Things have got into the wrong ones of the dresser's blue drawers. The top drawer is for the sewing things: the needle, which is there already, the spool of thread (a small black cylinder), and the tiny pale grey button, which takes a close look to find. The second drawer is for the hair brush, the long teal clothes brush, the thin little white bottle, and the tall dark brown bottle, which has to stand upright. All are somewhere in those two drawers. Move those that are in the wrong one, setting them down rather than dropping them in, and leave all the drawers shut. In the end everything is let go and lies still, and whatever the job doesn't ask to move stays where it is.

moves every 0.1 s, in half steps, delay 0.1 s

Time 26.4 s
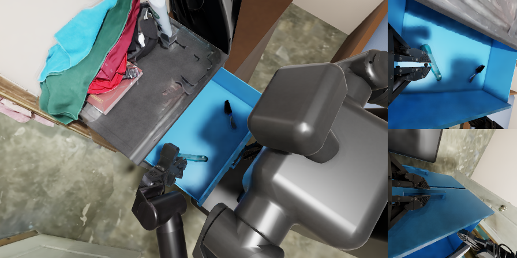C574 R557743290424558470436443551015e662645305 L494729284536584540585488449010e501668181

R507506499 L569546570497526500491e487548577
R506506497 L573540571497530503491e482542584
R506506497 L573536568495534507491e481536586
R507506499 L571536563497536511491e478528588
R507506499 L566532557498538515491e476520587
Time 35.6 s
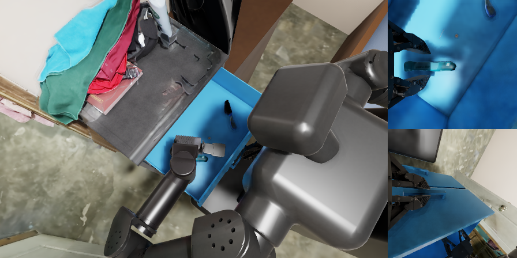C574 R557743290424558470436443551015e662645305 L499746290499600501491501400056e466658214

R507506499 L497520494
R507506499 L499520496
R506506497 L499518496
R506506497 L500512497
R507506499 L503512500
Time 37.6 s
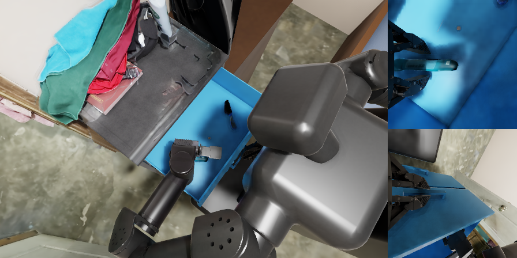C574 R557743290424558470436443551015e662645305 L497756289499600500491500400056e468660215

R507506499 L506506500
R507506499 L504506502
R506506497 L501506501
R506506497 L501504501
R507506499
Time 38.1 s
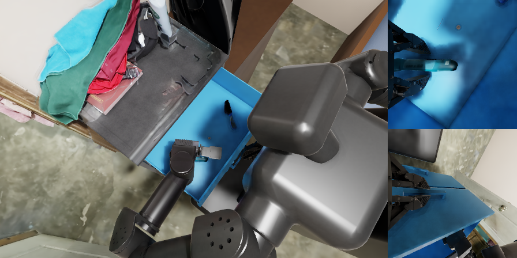C574 R557743290424558470436443551015e662645305 L497757289500600500491500400056e468660215

R507506499
R506506497
R506506497
R507506499
R507506499
R506506497
R506506497
R507506499 L500500500500500500460
R507506499 L500500500500500500460
R506506497 L500500500500500500460
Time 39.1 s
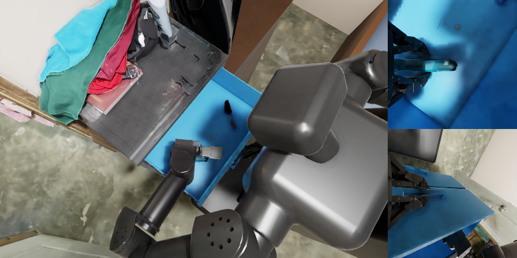C574 R557743290424558470436443551015e662645305 L498757289500600500491500400040e468660215

R506506497 L500500500500500500468
R507506499 L500500500500500500468
R507506499 L500500500500500500468
R506506497 L500464500
R506506497 L500428500
R507506499 L496396504
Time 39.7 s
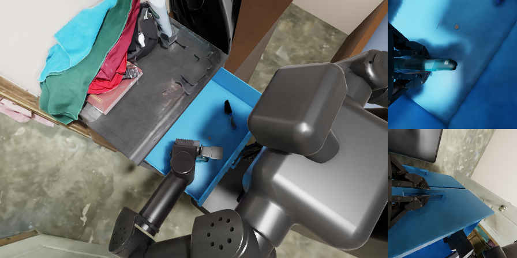C574 R557743290424558470436443551015e662645305 L499754288500600499490499400033e467659214

R507506499 L491384502
R506506497 L490378504
R506506497 L489378502
R507506499 L489378502
R507506499 L489378502
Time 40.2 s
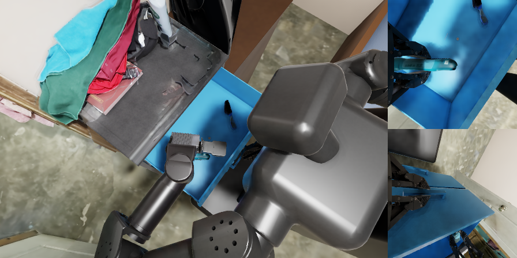C574 R557743290424558470436443551015e662645305 L498725287500600499491499400033e462650210

R506506497 L481394491
R506506497 L470410479e479430468
R507506499 L477450483e484448477
R507506499 L482478501
R506506497 L497496500
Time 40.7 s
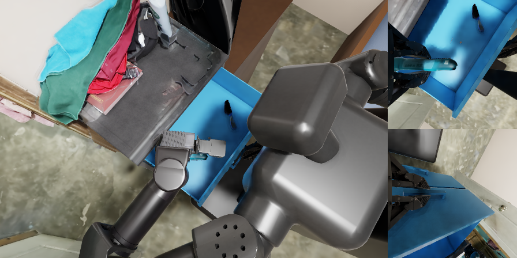C574 R557743290424558470436443551015e662645305 L494706284500600500491500400033e458639206

R506506497
R507506499
R507506499
R506506497
R506506497
R507506499
R507506499501500499516
R506506497501500499516
R506504497500500497513
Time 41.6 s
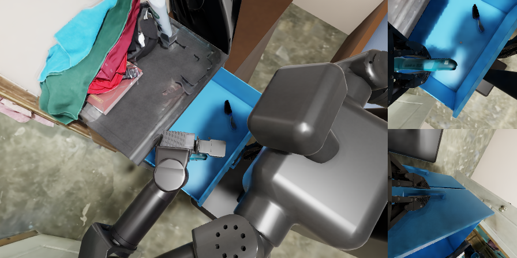C574 R558743290425558470435443550021e662645305 L494705284500600500491500400033e458639206

R500500500500500500505
hold
hold
hold
hold
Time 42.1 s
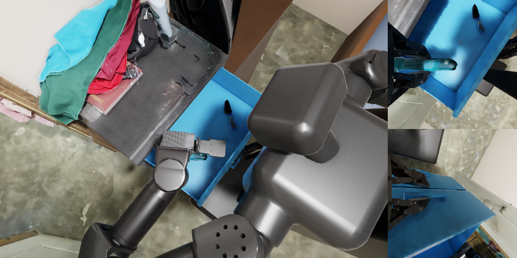C574 R559744289425559470435443550029e662645305 L494705284500600500491500400033e458639206

R493498504
R487498509
R482498513
R482500513
R479500519
R473498524
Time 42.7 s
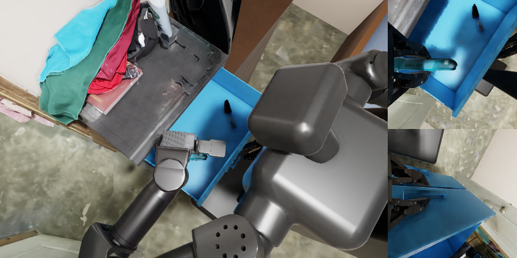C574 R556744291426559469434444550029e661647306 L494705284500600500491500400033e458639206

R469498526
R471498524
R472498526
R471498524
R468498527
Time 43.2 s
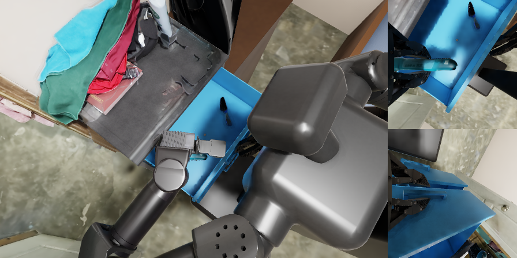C574 R551744295426559469434444550029e660651307 L494705284500600500491500400033e458639206

R468498527
R469498526
R469498526
R469498526
R476498522
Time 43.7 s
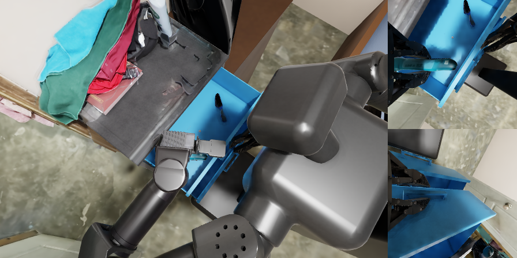C574 R545744299426559469434444550029e657655309 L494705284500600500491500400033e458639206

R478498520
R474498522
R469498526
R469498526
R471498524
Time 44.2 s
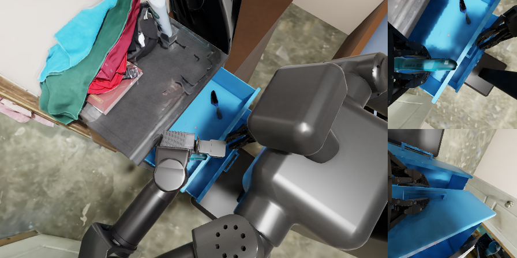C574 R540744303426559469434444550029e655659310 L494705284500600500491500400033e458639206

R469498526
R469498526
R475498520
R477498519
R474498522
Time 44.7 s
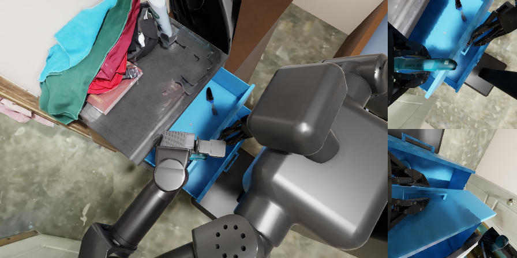C574 R534744308426559469434443550029e651663312 L494705284500600500491500400033e458639206

R471498524
R469498526
R471498524
R469498526
R471498524
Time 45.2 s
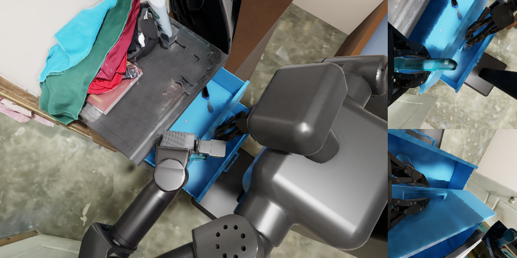C574 R528744312426559469434443550029e648667314 L494705284500600500491500400033e458639206

R476498522
R478498520
R474498522
R471498524
R469496526
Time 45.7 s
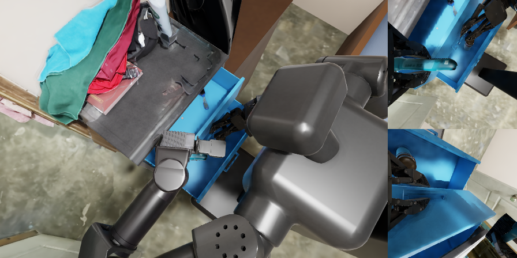C574 R523744316426559469434443550029e644670317 L494705284500600500491500400033e458639206

R471496524
R469498526
R469498526
R475496520
R477496519
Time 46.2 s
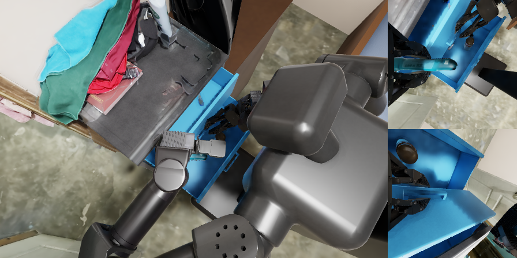C574 R518744320426559469434443550029e640674319 L494705284500600500491500400033e458639206

R475498520
R471498524
R471496524
R471496524
R471496524
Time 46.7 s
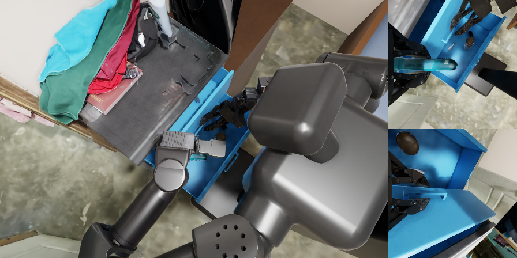C574 R512744324426559469434443550029e635677322 L494705284500600500491500400033e458639206

R469496526
R477496519
R477496519
R475498520
R471498524
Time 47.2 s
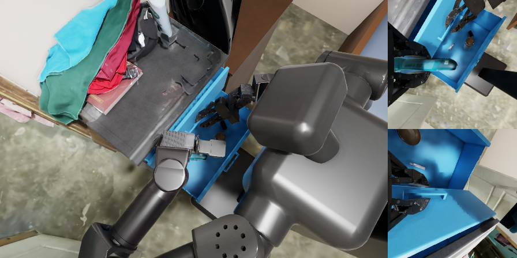C574 R507744328426559469434443550029e631679324 L494705284500600500491500400033e458639206

R471498524
R479496519
R484496515
R484498512
R485496514
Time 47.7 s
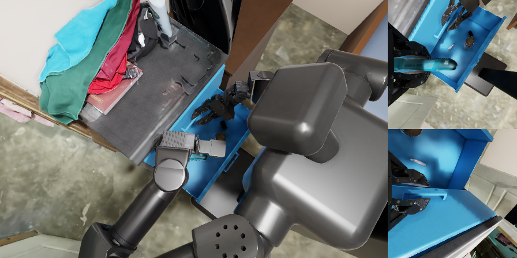C574 R503745331426560469434444550029e627681326 L494705284500600500491500400033e458639206

R487492515e495500513
R488492516e497500511
R488492516
R494478511
R503464506
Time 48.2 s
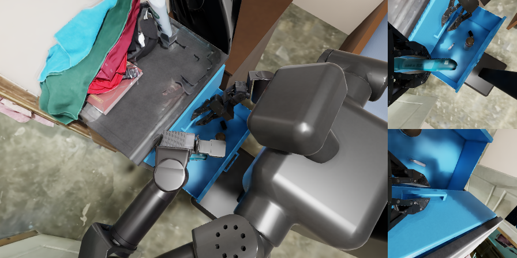C574 R503745331426560468433444550029e627680327 L494705284500600500491500400033e458639206

R511452500
R521454497
R542442489
R557426485
R560426486
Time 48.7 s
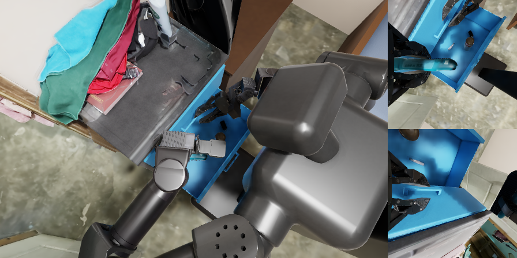C574 R508731330425559470435443550029e635677324 L494705284500600500491500400033e458639206

R556436487
R533466494
R513492499
hold
hold
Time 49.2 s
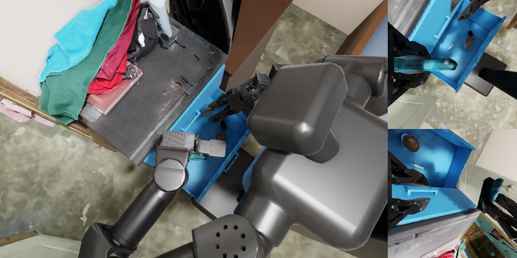C574 R516721327425559470435443550029e644670321 L494705284500600500491500400033e458639206

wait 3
R515486508503494494525
R528472515508488488525
R537458526512484484518
R544450527512482484507
R545448532515480484500
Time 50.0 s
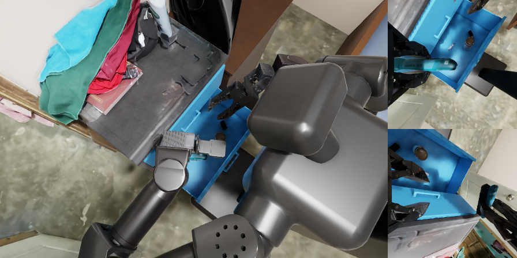C574 R522716330433566467427447543052e646668325 L494705284500600500491500400033e458639206

R547450530515480484500
R537454528512484486500
R530460527510486488500
R515476516507492493500
R501490510
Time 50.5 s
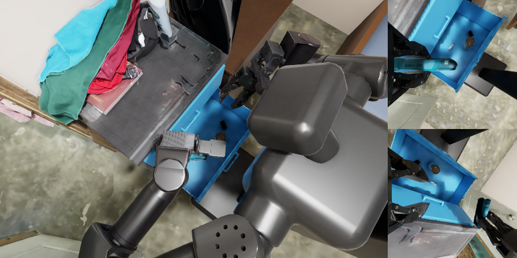C574 R534704336450579464413457524054e648662338 L494705284500600500491500400033e458639206

hold
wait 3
R497506506e499502499
R494528514503502500500e492508500
R489558524504506496500e485518498
R486584526505508490500e475526499
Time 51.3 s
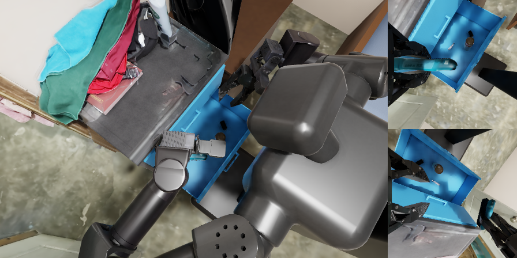C574 R533708339451580467413457524054e647663339 L494705284500600500491500400033e458639206

R482606528506506489500e465532500
R483628523508502488500e457536501
R491646514511498485500e452538501
R497658503512492481500e446538503
R505662487515486478500e440538506
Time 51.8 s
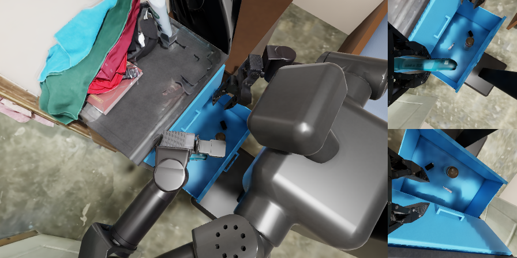C574 R531740346461589476409465522054e638671339 L494705284500600500491500400033e458639206

R511660482517480477500e437536506
R521654473517474477500e436532507
R528642477519472477500e436528507
R533628480519468477500e439524507
R536610486518466478500e442520507
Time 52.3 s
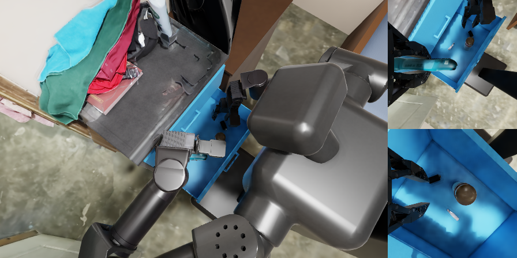C574 R537779343485598488401484497054e623679340 L494705284500600500491500400033e458639206

R534588496516470482500e450514508
R531568501515474486500e460510507
R524548502512478489500e469506504
R513528499506486492500e480504502
R503510497501494499500e490502501
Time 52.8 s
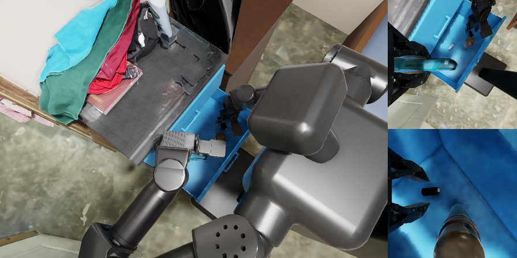C574 R545798343500600500404500473054e613682342 L494705284500600500491500400033e458639206

hold
hold
R503502494
R503502494
R502502496
hold
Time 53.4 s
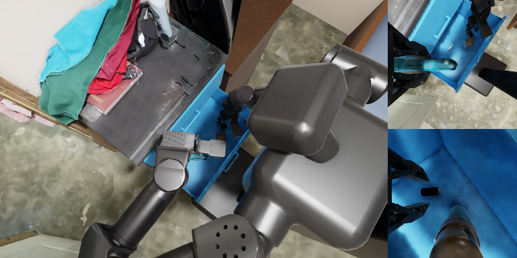C574 R545798343500600500404500472054e612682342 L494705284500600500491500400033e458639206

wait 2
R501508499
R501516499500498500500
R500518500501496499500
R496514504
R494512503500498500500
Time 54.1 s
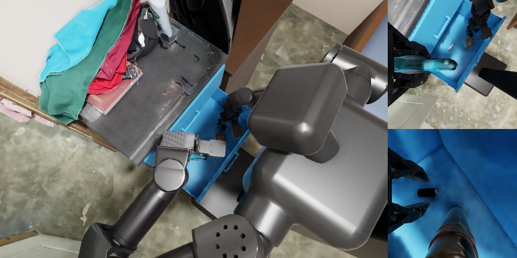C574 R546802343500600500405500470054e611682342 L494705284500600500491500400033e458639206

R496510504
R496508504
R496508504500498500500
R497508503
R496508504500498500500
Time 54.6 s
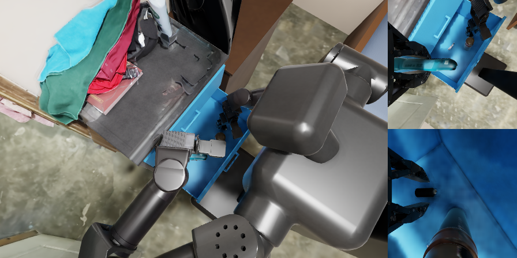C574 R546804343501600500405501469054e608683342 L494705284500600500491500400033e458639206

R497508503
R496508504501498501500
R496508504
R497508503500498500500
R496508504
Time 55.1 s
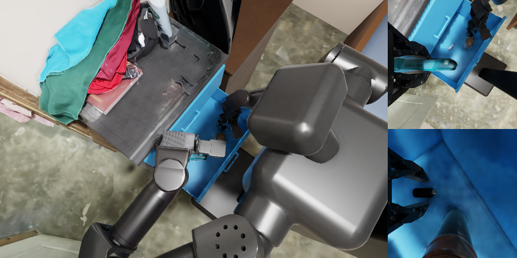C574 R546806343500600500406500467054e607683342 L494705284500600500491500400033e458639206

R496508504
R494508503500498500500
R497506503
R496502504
R496500504
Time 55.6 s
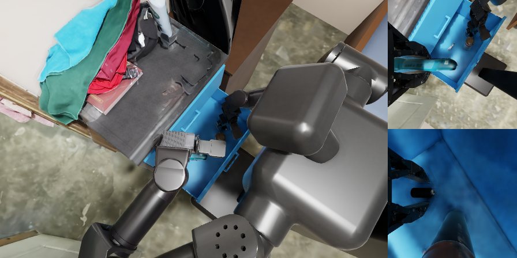C574 R547809343501600500406501466054e604684342 L494705284500600500491500400033e458639206

R494498503
R494498503
R496498501
hold
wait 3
R499500501501500501460
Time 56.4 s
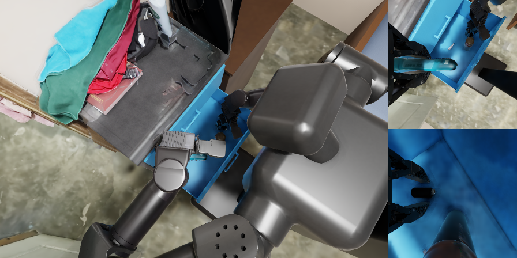C574 R546809343501600500406501466054e604684342 L494705284500600500491500400033e458639206

R500500500501500501460
R501502499500500500460
R504502499499500499474
R506502500499500499475
R506502500500500500475
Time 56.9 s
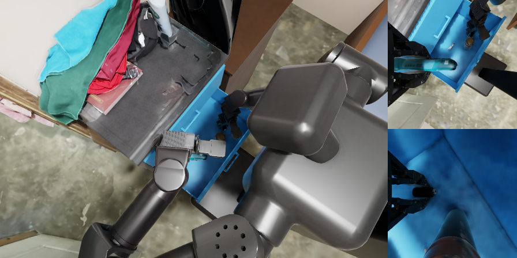C574 R545808343500600500406500465026e605683342 L494705284500600500491500400033e458639206

R504502499500500500475
R504466499
R504428499
R502400509
R505388512
R509382516
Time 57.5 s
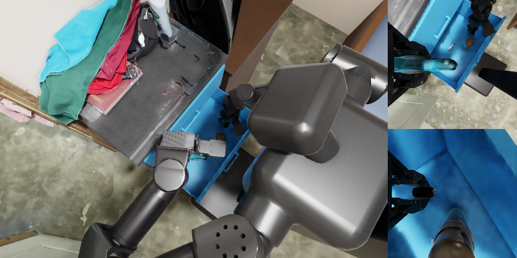C574 R546796343501600500406501466026e613681344 L494705284500600500491500400033e458639206

R509382516
R509384516
R508384517
R506382516
R505382514
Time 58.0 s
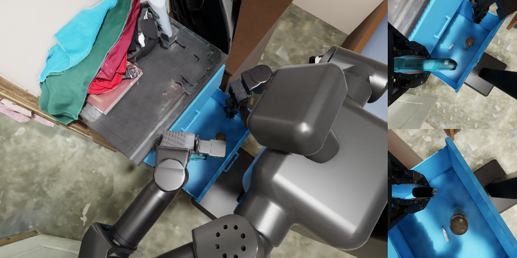C574 R549763347501600499406501465026e628671352 L494705284500600500491500400033e458639206

R504382510
R502380509
R500380508
R498382510
R498382510e506440557
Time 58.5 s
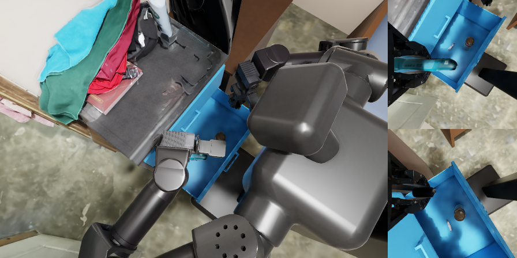C574 R551733348501600499406501466026e634662359 L494705284500600500491500400033e458639206

R498380510e503428568
R499390514504498502490
R497402511
R494444508e496460531
R493480507e498472521
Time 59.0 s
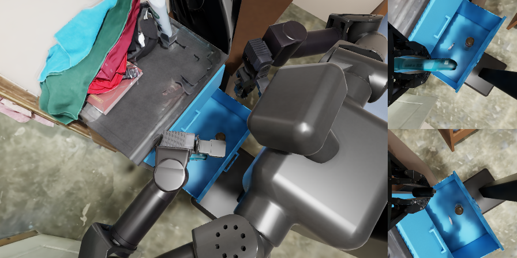C574 R552707349501600499406500466026e635650369 L494705284500600500491500400033e458639206

R500496503
hold
hold
L500506503500498500490e500504503
L501524513500496497490e501510510
L506550524500494492490e502522520
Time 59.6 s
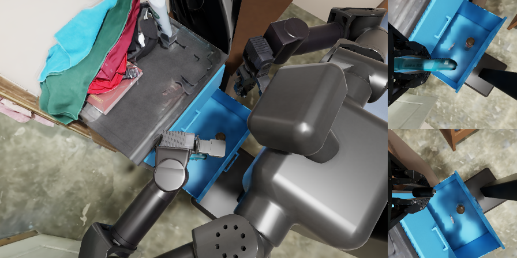C574 R551706350500600500406500466026e634647371 L494706284500600501492501400033e458640207

L511576530496490487490e506532530
L515600535495488486490e508542539
L520622536496486487490e514550544
L524640529495484488490e519556548
L530654521493482490490e528560551
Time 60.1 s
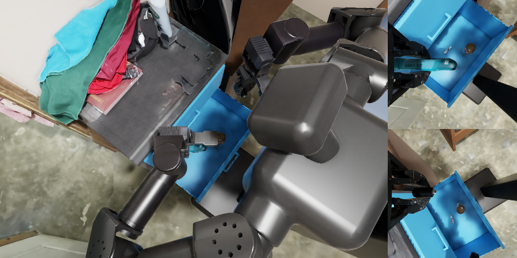C574 R551706350500600500406500466026e634647371 L496729294509600501503501400033e461648215

L532664514493484493490e533564554
L535668503492486497490e540564553
L536664492492488500490e547564552
L535658485494488503490e552560548
L532646479495490507490e553554543
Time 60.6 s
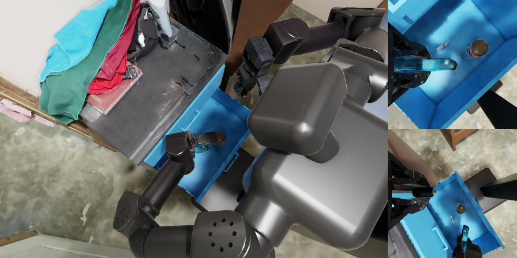C574 R551706350500600500406500466026e634647371 L501770298511599500517498402033e469663227

L528630474495494510490e555550542
L525612477498498510490e552542536
L519592480500498511490e548536529
L515572481500498508490e542528522
L513550485500500506490e532520517
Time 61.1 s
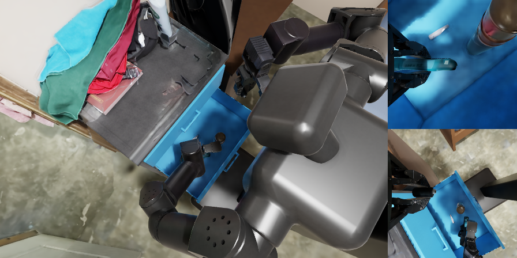C574 R551706350500600500406500466026e634647371 L504798293502600500523500403033e481673236

L507530490e519512509
L507512496e510506505
L504504499
L504502499
L504502499
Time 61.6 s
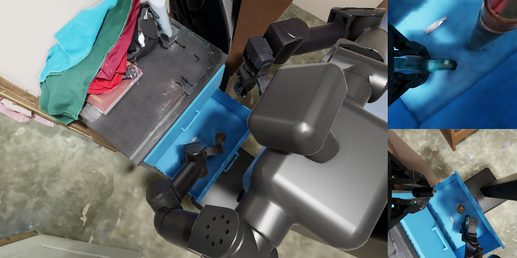C574 R551706350500600500406500466026e634647371 L505803292500600500523500403033e485676238

L503502500
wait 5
L501502499
L501504499
L500504500
L500504500
L500506500
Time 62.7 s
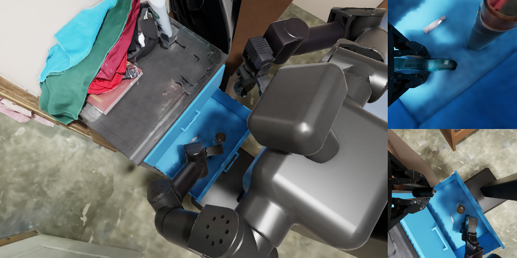C574 R551706350500600500406500466026e634647371 L506804292500600500522500403033e485676238

L501506499
L500504500
L501504501
L500506500
L500506500
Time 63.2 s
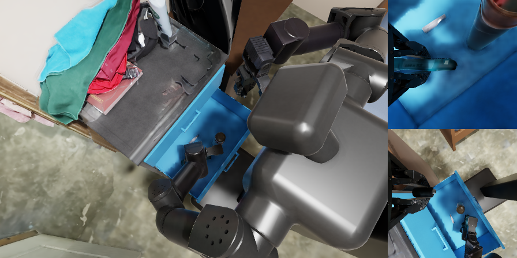C574 R551706350500600500406500466026e634647371 L506805292500600500522500403033e486677239

L500504500
L501504501
L501506501
L500506500
L500504500
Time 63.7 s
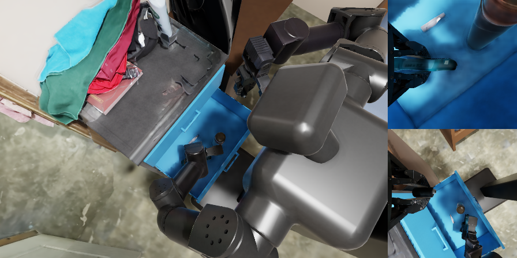C574 R551706350500600500406500466026e634647371 L506807292500600500522500403033e487677239

L500504500
hold
L499504501
L500504503
L500504503
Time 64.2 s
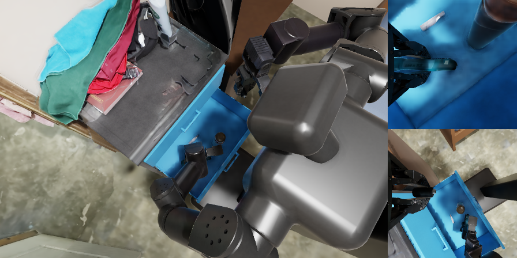C574 R551706350500600500406500466026e634647371 L506808292500600500522500403033e488678240

L501504501e509506495
L500500500
L500500500
L500498500
hold
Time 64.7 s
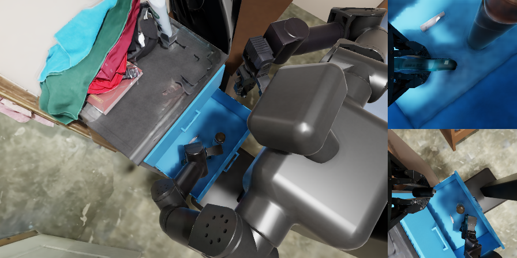C574 R551706350500600500406500466026e634647371 L506808292500600500522500403033e489678239

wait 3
L499500499500500500524
L500500500500500500524
L500500500500500500521
L500500500500500500509
hold
hold
